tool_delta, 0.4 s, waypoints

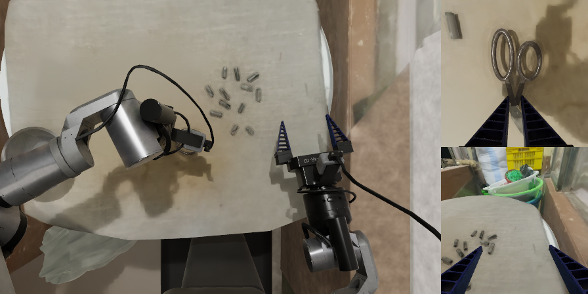R 215 730 54, -16 23 96, 99 4 15, 103. L -109 813 27, 14 99 -3, -27 1 -96, 19. Camera 847, 3 100 0, 100 -3 0

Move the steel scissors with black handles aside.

L408479488508499442481
